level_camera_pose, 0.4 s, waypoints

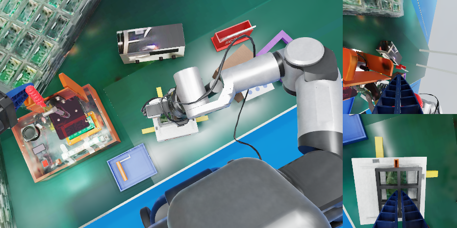R 4 960 166, -21 98 2, -22 -6 97, 6. L -367 704 183, 43 50 75, 26 -87 43, 0. Camera 1071, 0 99 16, 100 0 0
R501740292479598502478494597006 L408676296543550575526413543000

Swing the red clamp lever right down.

R502742291479598501478494597000 L414674296543550575526413543000
